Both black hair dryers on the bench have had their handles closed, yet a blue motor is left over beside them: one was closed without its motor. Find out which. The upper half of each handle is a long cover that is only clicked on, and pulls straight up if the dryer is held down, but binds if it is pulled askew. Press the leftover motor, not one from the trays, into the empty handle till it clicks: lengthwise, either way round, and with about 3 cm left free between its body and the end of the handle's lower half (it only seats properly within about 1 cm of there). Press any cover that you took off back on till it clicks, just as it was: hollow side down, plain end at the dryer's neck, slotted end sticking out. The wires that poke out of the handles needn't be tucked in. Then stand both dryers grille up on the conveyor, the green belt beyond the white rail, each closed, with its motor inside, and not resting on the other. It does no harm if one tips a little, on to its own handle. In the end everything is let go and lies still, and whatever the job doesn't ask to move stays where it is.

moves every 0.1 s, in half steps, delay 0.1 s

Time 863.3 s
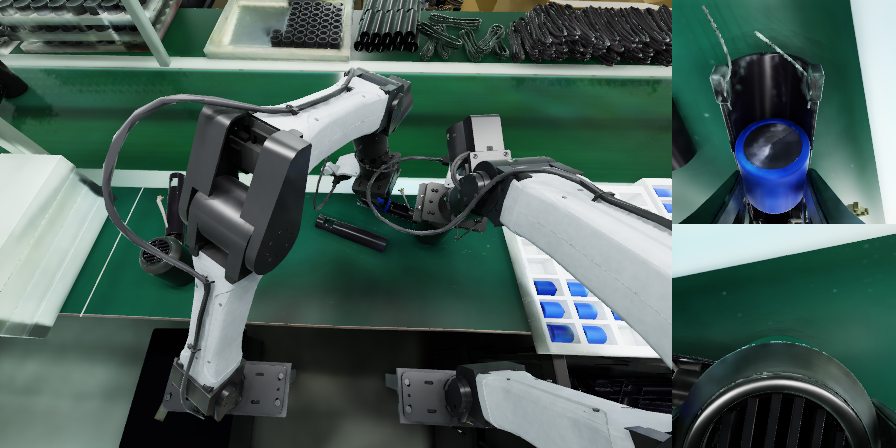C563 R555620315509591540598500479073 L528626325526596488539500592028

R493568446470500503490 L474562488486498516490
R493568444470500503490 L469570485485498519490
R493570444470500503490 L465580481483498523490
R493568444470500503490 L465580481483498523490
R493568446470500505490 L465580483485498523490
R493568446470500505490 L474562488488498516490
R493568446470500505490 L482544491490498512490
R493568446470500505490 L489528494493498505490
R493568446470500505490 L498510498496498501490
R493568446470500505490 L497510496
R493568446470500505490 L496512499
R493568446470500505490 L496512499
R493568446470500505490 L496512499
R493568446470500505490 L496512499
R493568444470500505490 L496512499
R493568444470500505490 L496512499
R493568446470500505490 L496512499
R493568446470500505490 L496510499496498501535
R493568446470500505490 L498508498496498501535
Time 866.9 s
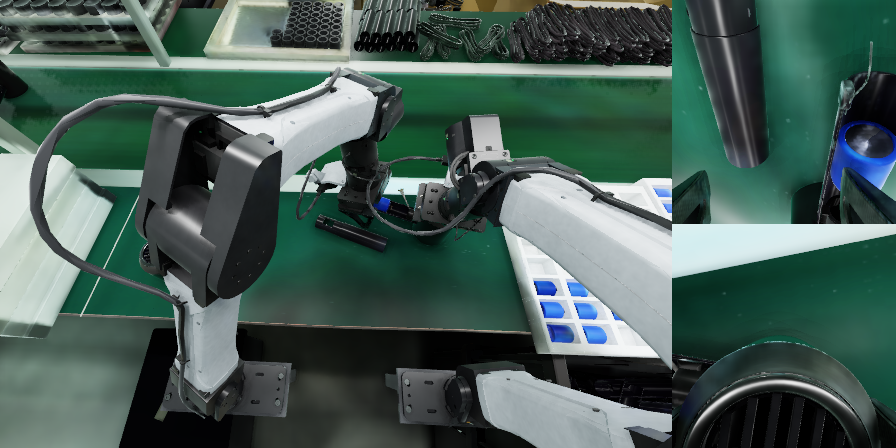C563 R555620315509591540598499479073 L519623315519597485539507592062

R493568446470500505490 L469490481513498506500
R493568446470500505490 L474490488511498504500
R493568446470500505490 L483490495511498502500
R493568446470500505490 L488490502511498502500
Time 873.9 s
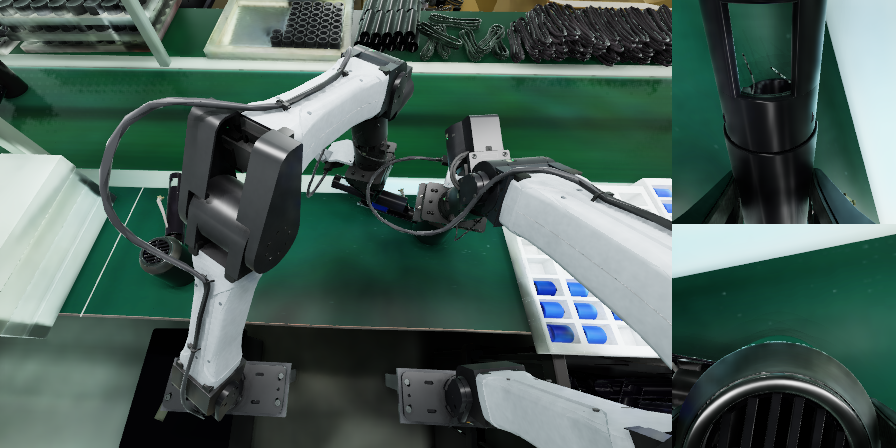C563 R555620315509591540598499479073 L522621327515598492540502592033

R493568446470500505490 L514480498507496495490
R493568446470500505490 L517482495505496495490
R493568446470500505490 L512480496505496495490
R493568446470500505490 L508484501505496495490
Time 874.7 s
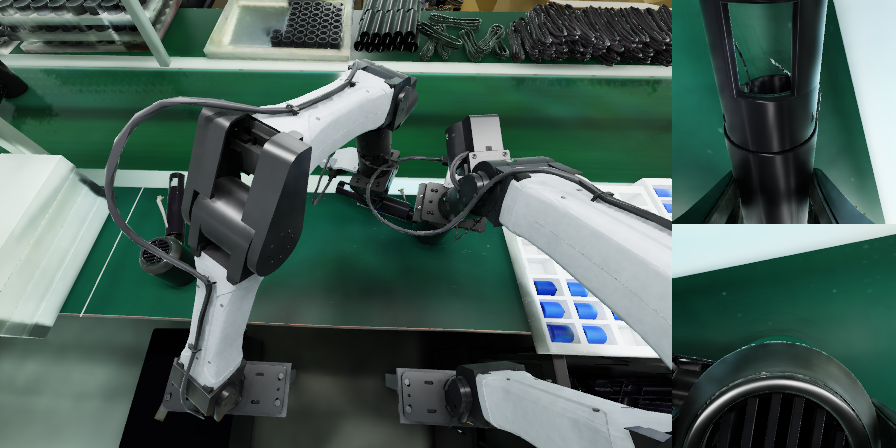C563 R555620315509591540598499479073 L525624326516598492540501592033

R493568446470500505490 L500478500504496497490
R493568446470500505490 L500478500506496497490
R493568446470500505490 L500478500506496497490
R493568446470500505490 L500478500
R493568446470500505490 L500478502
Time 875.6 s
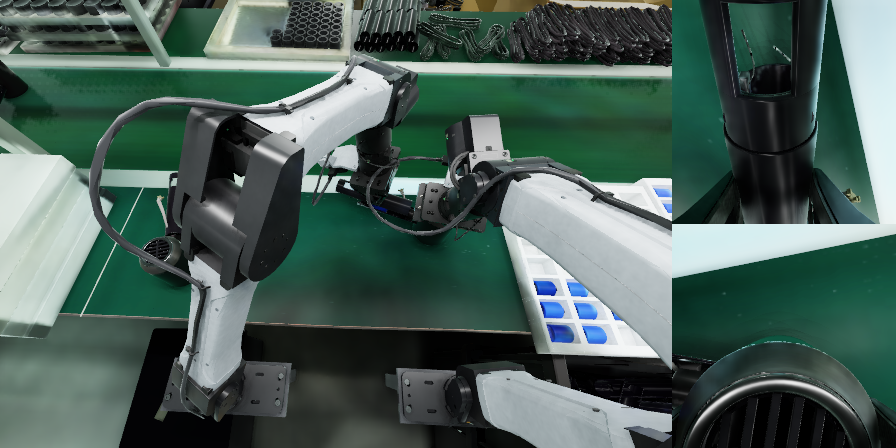C563 R555620315509591540598499479073 L525621325517598494538499592033

R493568446470500505490
R493568446470500505490 L499504504
R493568446470500505490 L497510505498500500490
R493568446470500505490 L499516504
R493568446470500505490 L499524504496500503490
R493568446470500505490 L498530502494500503490
R493568446470500505490 L496538503493500505490
R493568446470500505490 L496544503491500506490
R493568446470500505490 L496550503491500506490
R493568446470500505490 L492564499487500510490
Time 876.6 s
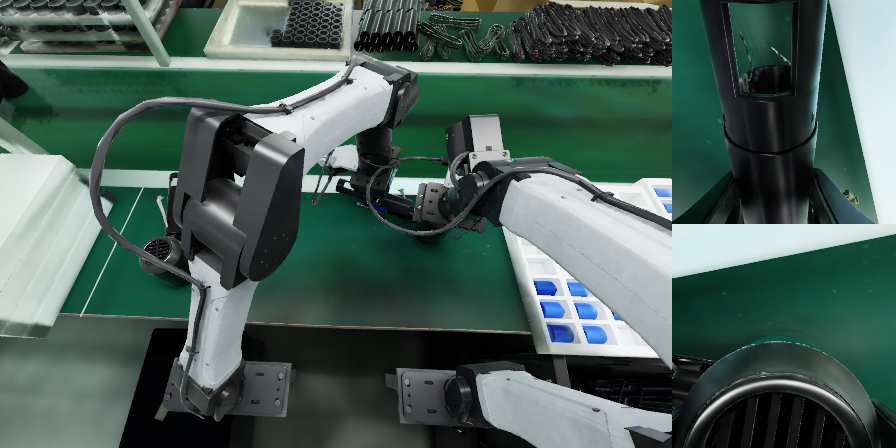C563 R555620315509591540598499479073 L525622326517598494538499592033

R493568444470500505490 L485574496486500512490
R493568444470500505490 L480582491484500517490
R493568446470500505490 L473586486483500519490
R493568446470500505490 L469590481481500521490
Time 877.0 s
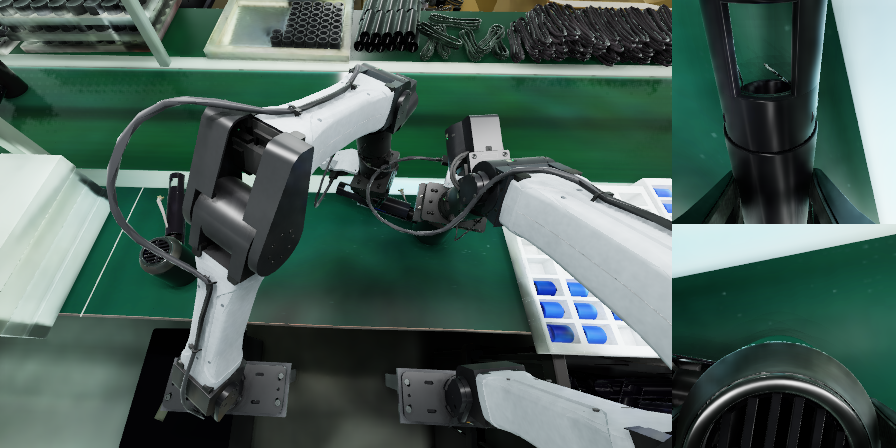C563 R555620315509591540598499479073 L525625326516599493538500592033

R493568446470500505490 L464600477478500524490
R493568446470500505490 L464598477478500524490
R493568446470500505490 L464592477479500524490
R493568446470500505490 L473570484484500517490
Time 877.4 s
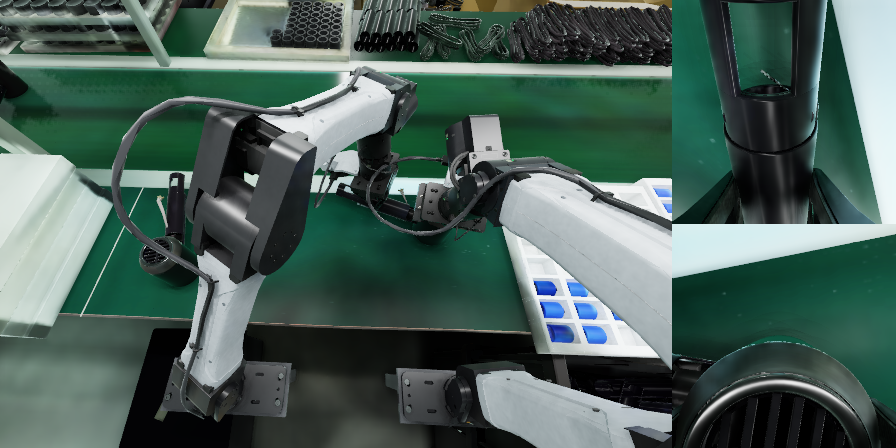C563 R555620315509591540598499479073 L525626326515599493539501592033

R493568446470500505490 L482550491488498512490
R493568446470500505490 L489530496491498506490
R493568446470500505490 L498510500496498501490
R493568444470500505490 L498510500
R493568446470500505490 L496510501
R493568446470500505490 L498510500
R493568446470500505490 L498510500
R493568446470500505490 L496512501
R493568446470500505490 L498510500
R493568446470500505490 L498510500
R493568446470500505490 L498510500
R493568446470500505490 L498510500
R493568446470500505490 L500510500
R493568446470500505490 L500510500
R493568444470500505490 L500510498
R493568444470500505490 L500510500
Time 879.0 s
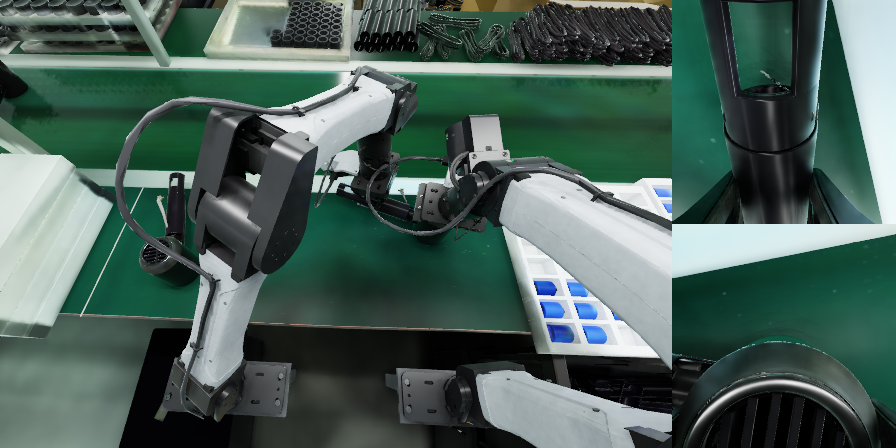C563 R555620315509591540598499479073 L525626326515599492539501592033

R493568446470500505490 L500510498
R493568446470500505490 L500510498
R493568446470500505490 L500510498
R493568446470500505490 L500510498
R493568446470500505490 L498508498
R493568446470500505490 L498508498498500500540
R493568446470500505490 L500506498498500500540
R493568444470500505490 L500504498498500500540
R493568444470500505490 L500488502502502498527
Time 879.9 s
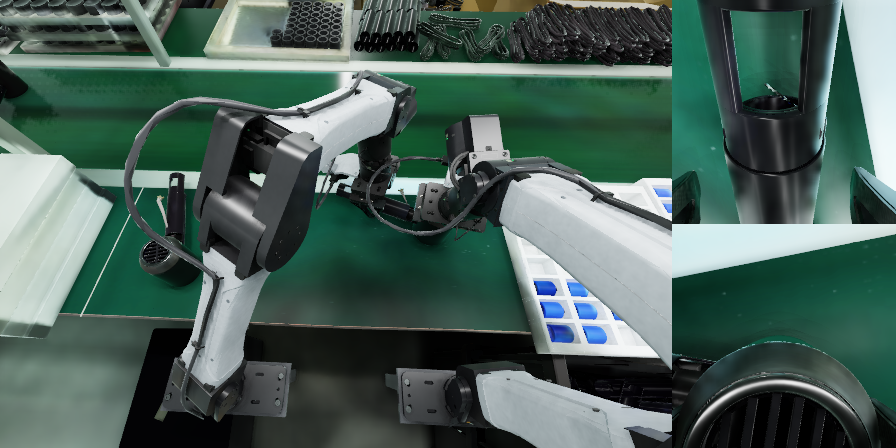C563 R555620315509591540598499479073 L525629326514599490538504593074

R493568446470500505490 L503480504504504497521
R493568446470500505490 L503478504504504497508
R493568446470500505490 L508462513509504492500
R493568446470500505490 L516444524515504490500
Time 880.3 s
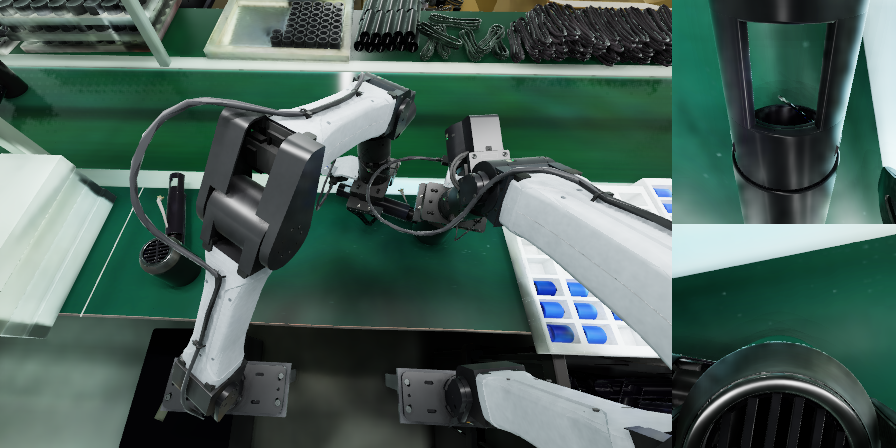C563 R555620315509591540598499479073 L524630325513599489537506593097

R493568446470500505490 L516430522515504490500
R493568446470500505490 L511424517511504492500
R493568446470500505490 L494418501508504497500
R493568446470500505490 L483414493506506499500
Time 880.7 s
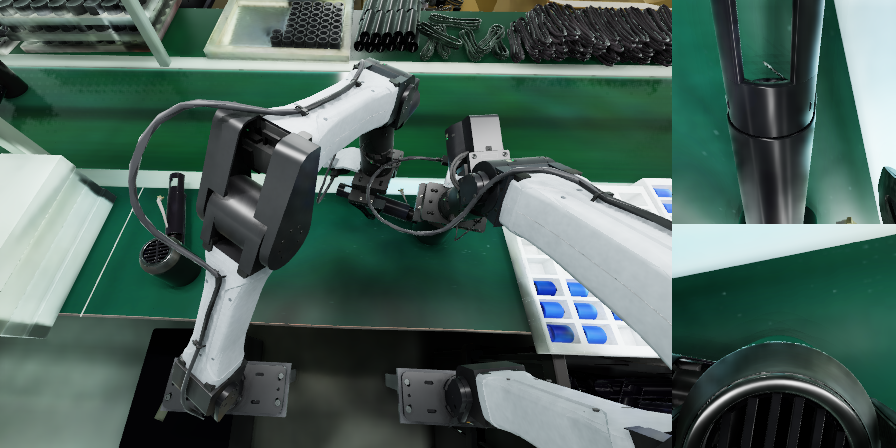C563 R555620315509591540598499479073 L525624326513599490537505593097

R495554458476500504490 L457424485511512502500
R495542470482500503490 L441426487516516501500
R497532478488500502490 L422428482521520503500
R498520486492502501490 L412432482523522506500
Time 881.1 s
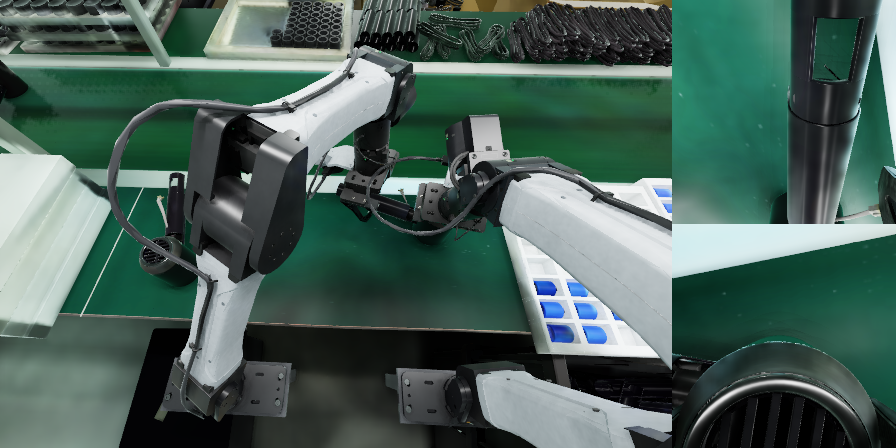C563 R555620315509591540598499479073 L519619321509599485539510591097

R499510496498502500490 L407442478524524508500
R499498506502502502490 L410450480524524510500
R500476510504502501490 L408452480524524510500
R498452514506502501490 L408454480524526512500
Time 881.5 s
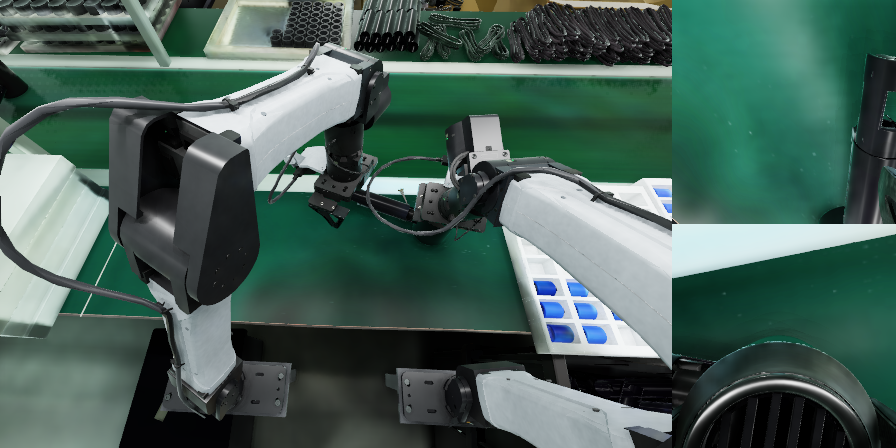C563 R555620315509591540598499479073 L506615315503599488546509589097

R499432520510502500490 L408454480524526512500
R500420553514502502490 L408456480524526512500
R502412587519502503490 L405458479522526513500
R504416599516502501490 L405460479522526513500
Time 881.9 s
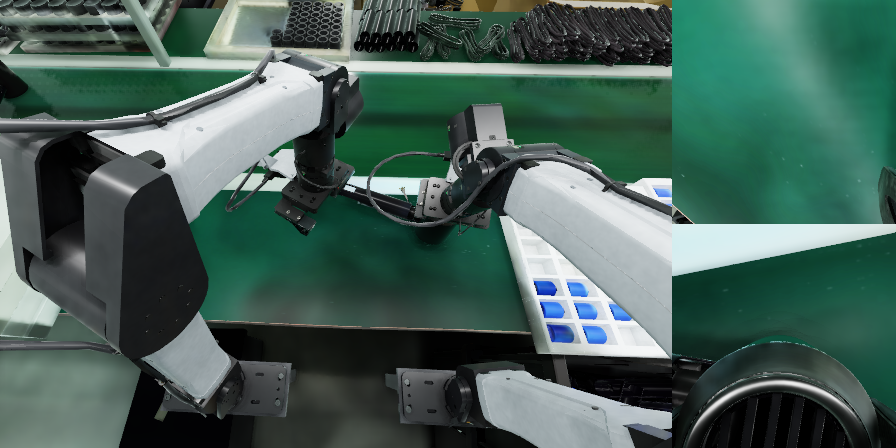C563 R554616317510592538598499479073 L493613310497600493553508585097

R506438598512502502490 L405462479522526513500
R510450600512502502490 L407464476524526512500
R513456603512502502490 L407464474523528515500
R513456603512502502490 L407464474523528515500
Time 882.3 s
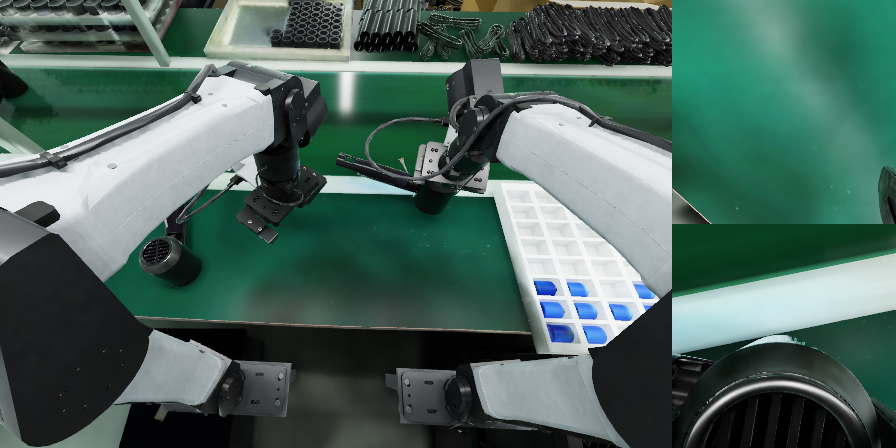C563 R555611331510591539598499478073 L479610305492600499559506581097

R511456604512502502490 L405466475523528517500
R511454604512502502490 L405470475523528517500
R511454604512500502490 L406470472521528517500
R513454603512500502490 L406472472521528517500
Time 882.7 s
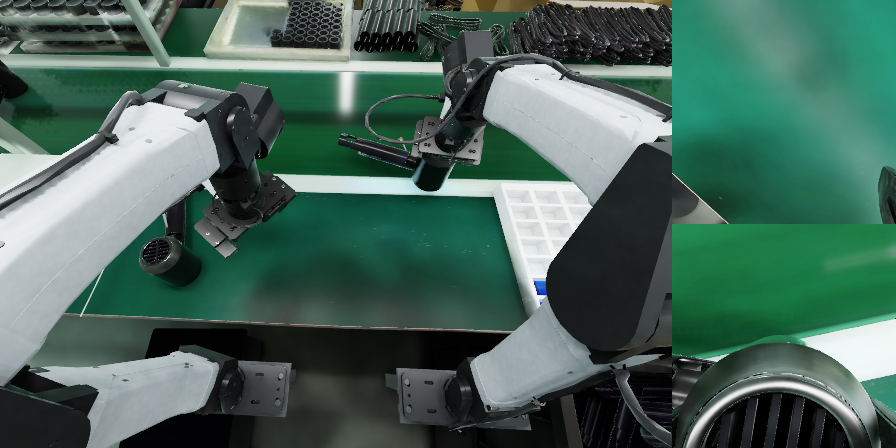C563 R556611346511591539597498478073 L466608300488599507565503576097

R515454603513502504490 L408472470519528517500
R515456603515502504490 L408472468519530519500
R513460603515502504490 L410474468519532519500
R510460602513500504490 L412476468517532519500
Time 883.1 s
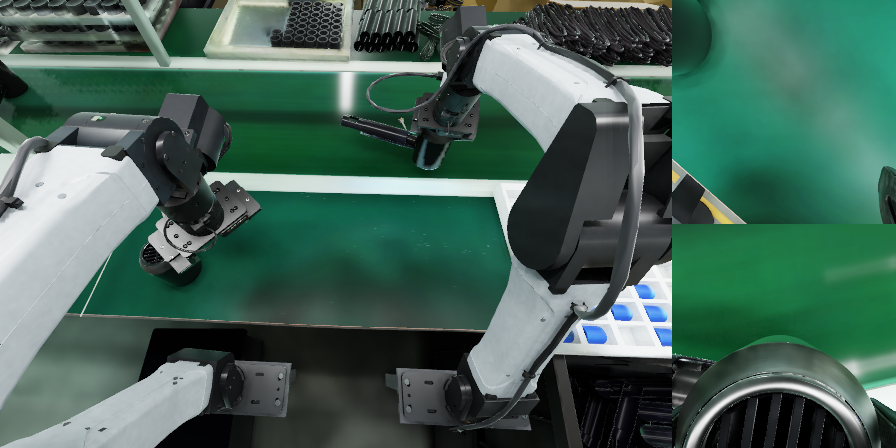C563 R557611361512591539597498477073 L452606295485598515570500572097

R509472580513500504490 L411476466517532519500
R508480562513500504490 L415478465515534520500
R507486543513500504490 L422480466515536518500
R506484536513500504490 L435488472513536516500
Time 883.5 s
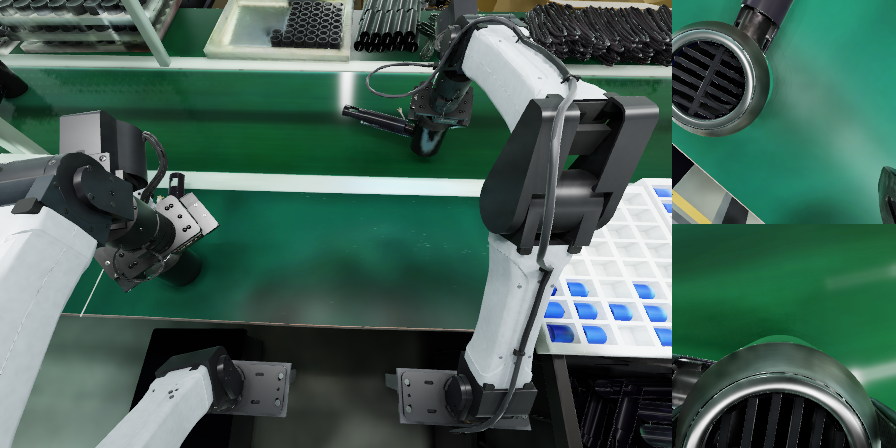C563 R558614371512591539597497477073 L436604290479595523574500568097

R506482527513500504490 L446494478512536514500
R506474523513500504490 L470494489510532511500
R505480519511502504490 L490502500508528509500
R506490513509502505490 L498508511507522507500
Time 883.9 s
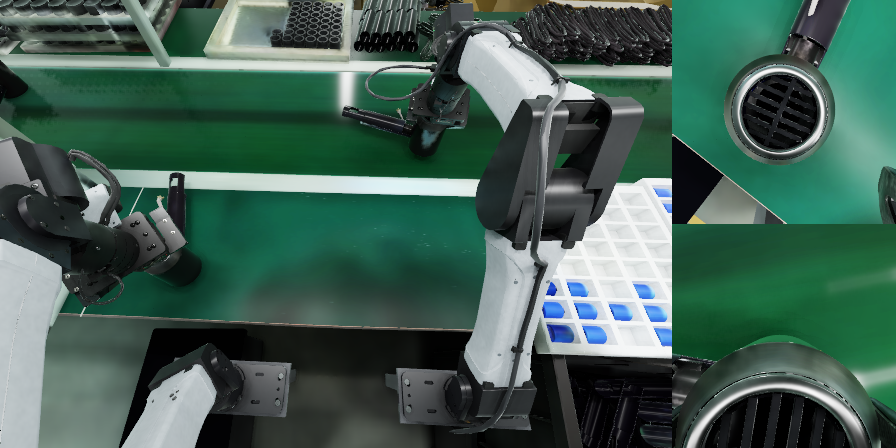C563 R558616373512591540597497478073 L427605286478593529579500561097

R506500511507502505490 L497512509507514507500
R505510503 L497510505505510505500
R504508501501500504490 L498506502505508505500
R505504503 L498500502505508505500
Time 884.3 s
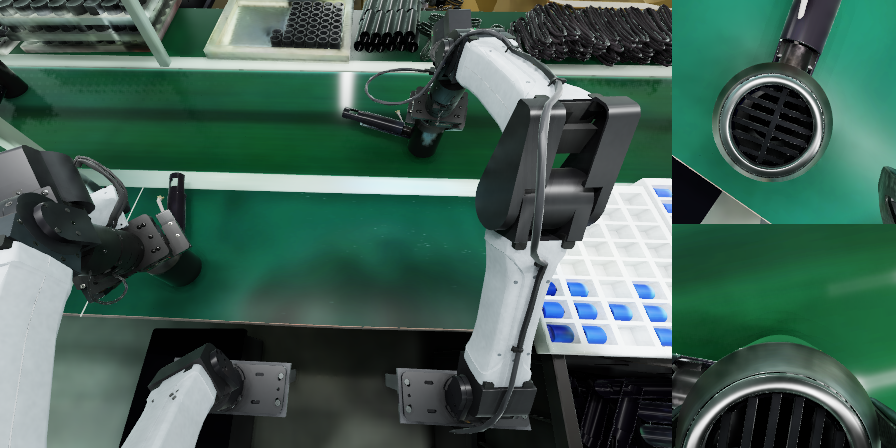C563 R558618374512591541597498478073 L426608288479593530582500557097

R505500503 L498494500507506505500
R505502503501500506490 L498492500507506505500
R505502503 L498492500507506505500
R504504501 L498490500507506505500
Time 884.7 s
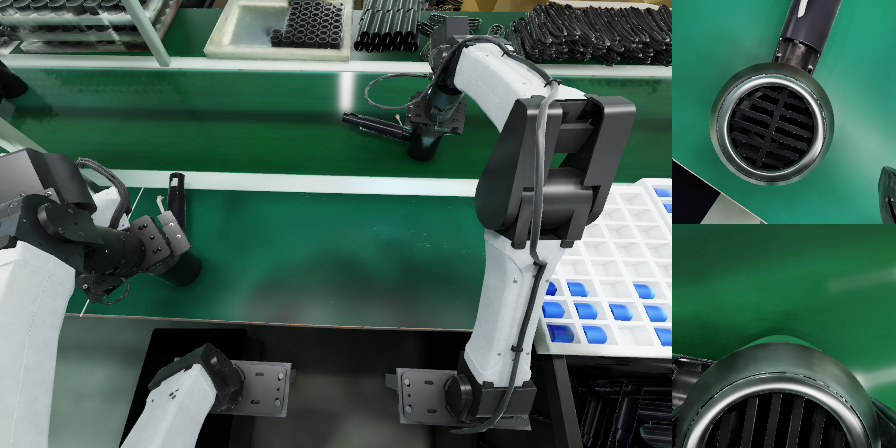C563 R558620373511591540597498478073 L426609288479593530582500557097

R502504502 L500490500505506505500
R502504502 L500490500505504505500
R502504502 L500496500
R502504502
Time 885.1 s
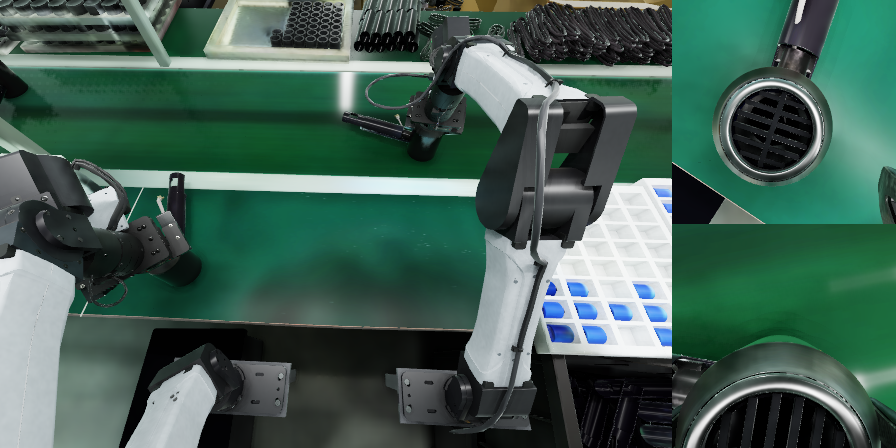C563 R558620373511591540597498478073 L426607288478592533584500555097

R502504502
R502504502
R502504502
R502504502
R502504502
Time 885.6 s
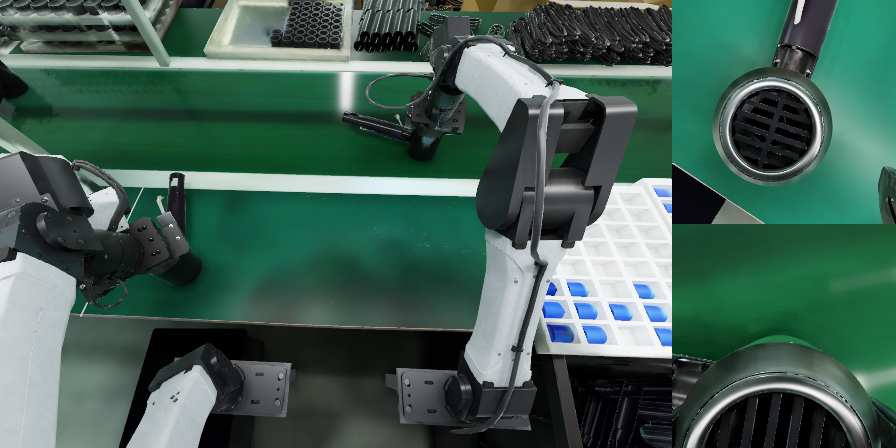C563 R558621373511591540598498478073 L426607288478592533584500554097

R502504502
R502504502
R502504502500502502527
R502504502500502502527
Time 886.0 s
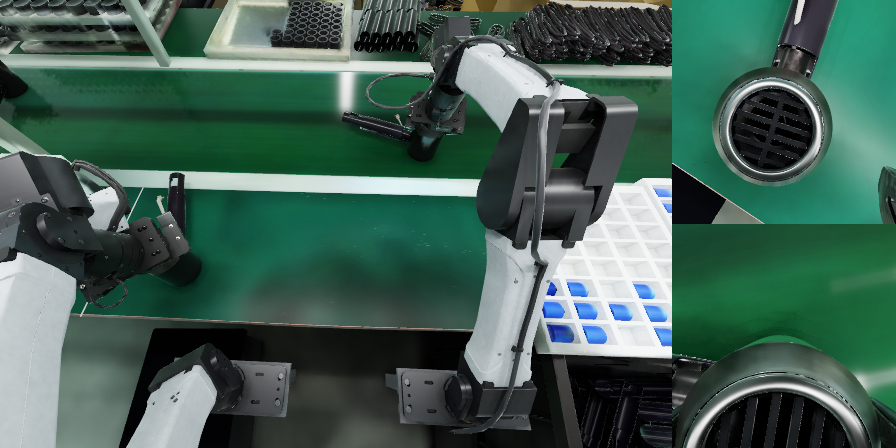C563 R558621374510591540598499478075 L426607288478592534584500554097

R502504500498502502521
R502504498
hold
hold
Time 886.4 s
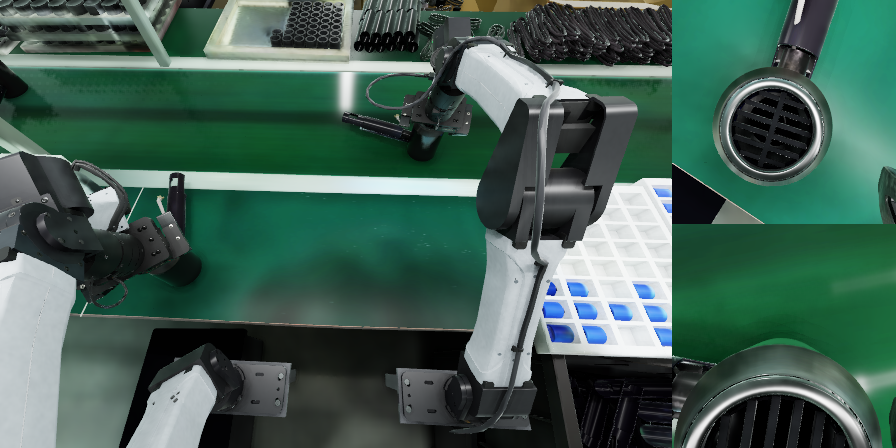C563 R558621374510591541598499478097 L426607288478592534584500554097

R499472496502502502500 L495514505
R497442496506502501500 L491530509
R495422493508500501500 L488548512
R493404493512500500500 L488558512495498497500
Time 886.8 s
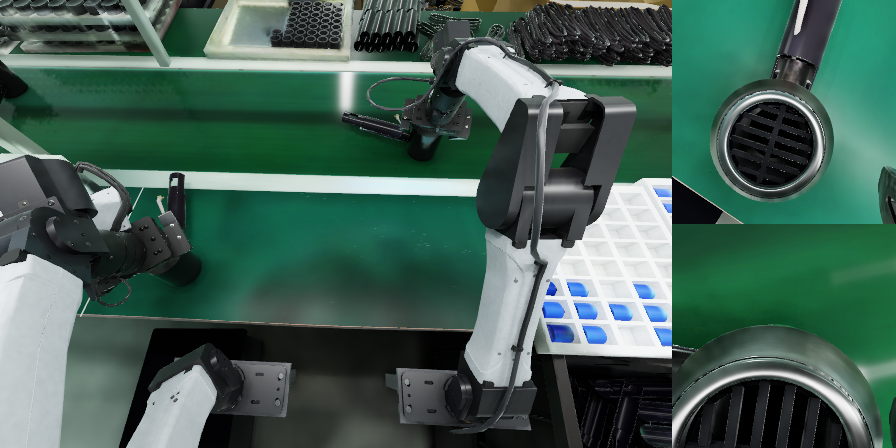C563 R559622371510593536597499477097 L425610290477590536584500554097

R491392497516500499500 L487556508493498497500
R493394505520500501500 L492536501493498497500
R490402504520500499500 L492530501
R489418498514498500500 L491526506
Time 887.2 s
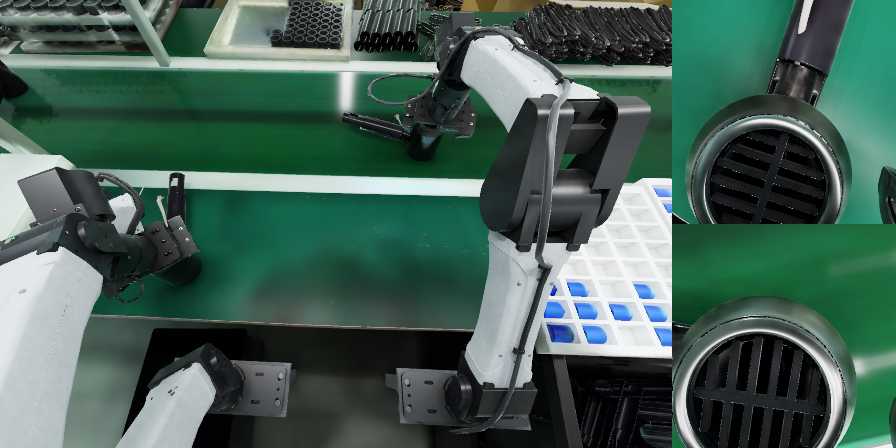C563 R559618369510593535597499477097 L424617292477591535584500555097

R491428493510498500500 L492530503
R491434495512498500500 L494526499
R490428500514498500500 L495516497
R490422500516498499500 L495510497
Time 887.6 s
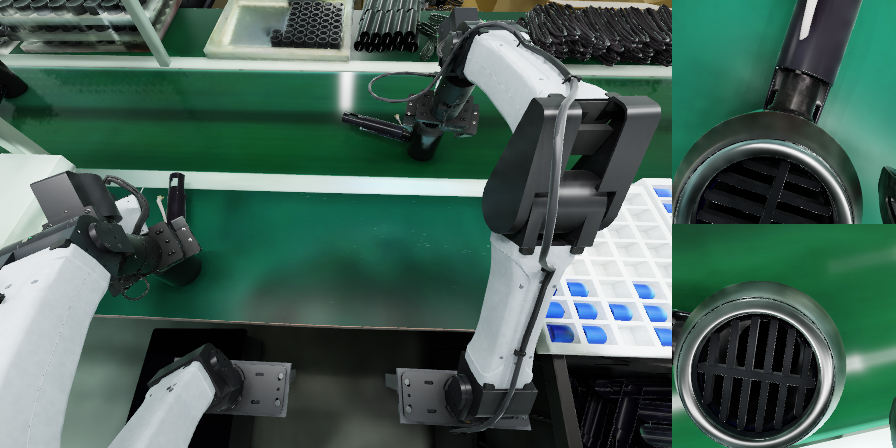C563 R559616367510594534597498477097 L423620293477591534584500555097

R488422498514498500500 L495506497
R487424496514498500500 L495506497
R488428500514498500500 L495506497
R490428504514498500500 L495506497
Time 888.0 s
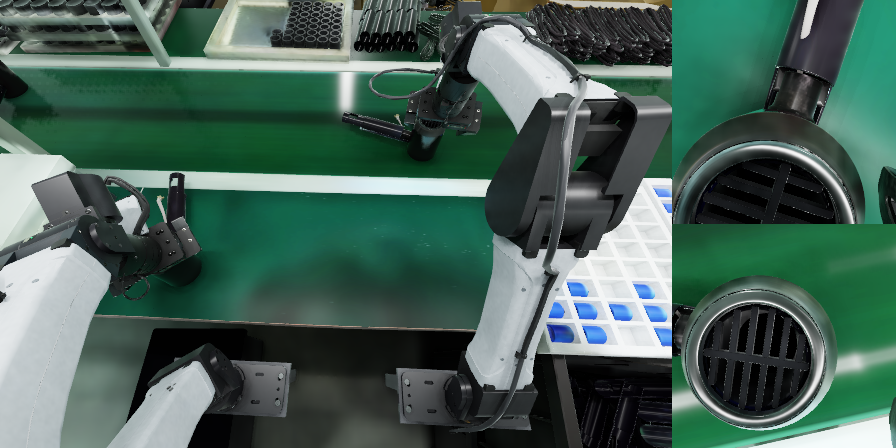C563 R559614366510593534597498477097 L423621293477591534584500555097

R490432504514500500500 L498504498
R489432508516498499500
R489434508516498499500
R489434508516498499500
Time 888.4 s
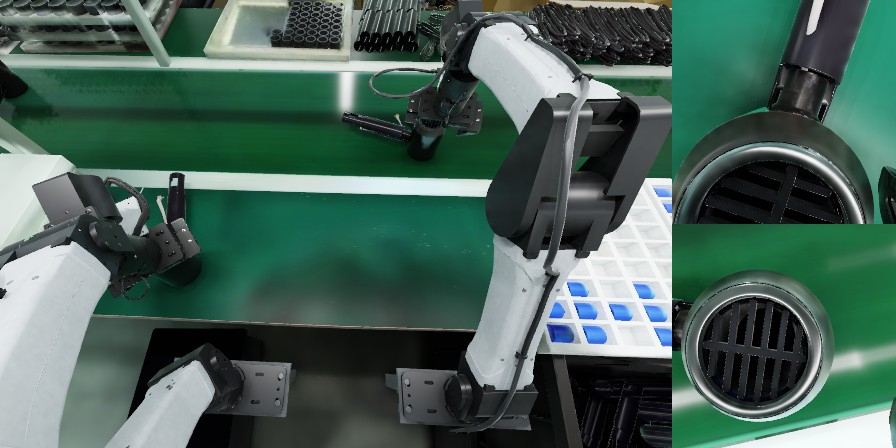C563 R559613365510594534597498476097 L423621293478592533583500555097

R493440509514500500500
R495460505510500498500
R494486501
R494506499
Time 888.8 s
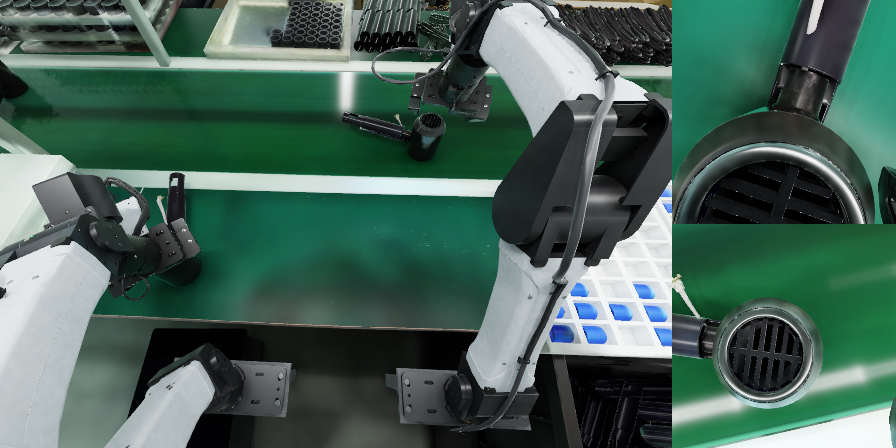C563 R558604367510591541597501476097 L423622293478592533583501555097

R496512499
R498512498
R500512498
R502512498
